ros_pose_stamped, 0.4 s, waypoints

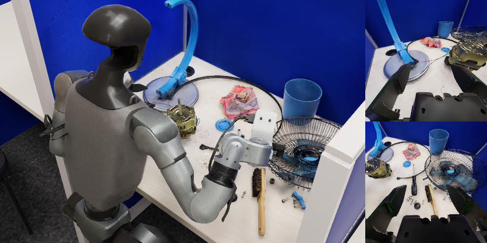R 236 -265 188, 71 37 -61, 42 -91 -6, 82. L 252 162 94, 86 -47 -23, -48 -88 -2, 82. Camera -477 -667 992, 54 50 -67, 68 -73 0
right_pose: {position: {x: 0.2356, y: -0.2653, z: 0.1882}, orientation: {x: -0.878, y: -0.181, z: -0.427, w: 0.121}}
right_gripper: {position: 0.0818}
left_pose: {position: {x: 0.2517, y: 0.1617, z: 0.0937}, orientation: {x: 0.757, y: -0.201, z: 0.604, w: 0.147}}
left_gripper: {position: 0.0818}

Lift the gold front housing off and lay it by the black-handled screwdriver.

left_pose: {position: {x: 0.1997, y: 0.0843, z: 0.0977}, orientation: {x: 0.675, y: -0.344, z: 0.608, w: 0.236}}
